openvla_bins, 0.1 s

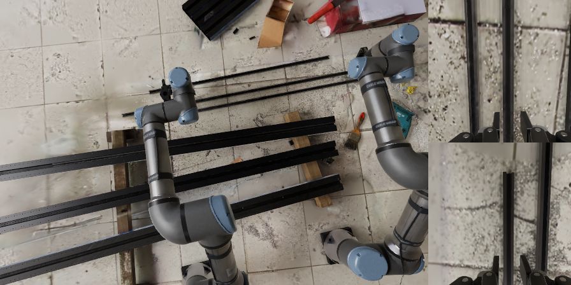R 680 -353 1188, 0 10 100, 19 98 -9, 27. L -121 -196 1174, 1 9 100, -19 -98 9, 27. Camera 1198, 0 -9 -100

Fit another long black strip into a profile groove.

128 128 131 128 128 128 76 128 128 130 128 128 128 77
